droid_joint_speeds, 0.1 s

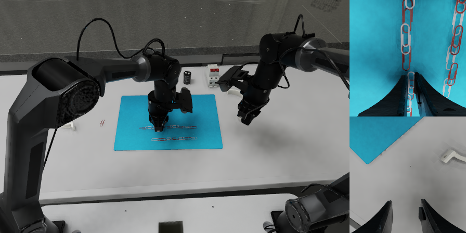R joints 11 88 -58 2 65 -37, 260 -222 99, -3 0 -100, 75 -66 -2, 26. L joints -44 122 -90 -1 64 47, 305 25 17, -3 3 -100, -100 1 4, 9. Camera -148 -5 596, 64 -2 -76, -4 -100 0

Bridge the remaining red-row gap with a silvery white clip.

[0.00, 0.00, 0.00, 0.00, 0.00, 0.00, 0.73, 0.01, 0.00, -0.02, -0.02, 0.02, 0.02, 1.00]
